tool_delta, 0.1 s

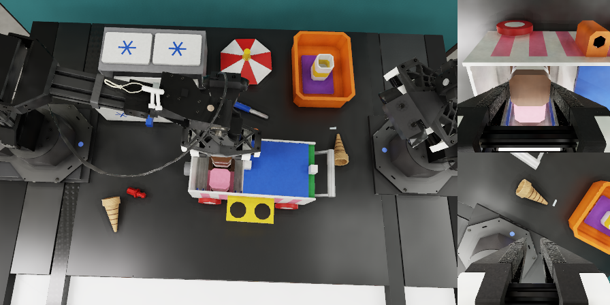R 315 559 211, -17 98 0, -47 -9 88, 17. L -8 665 177, 0 100 0, 100 0 -7, 43. Camera 791, 1 97 26, 100 -1 0

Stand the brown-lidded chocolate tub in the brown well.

R500500500500500500501 L500500508501500500457
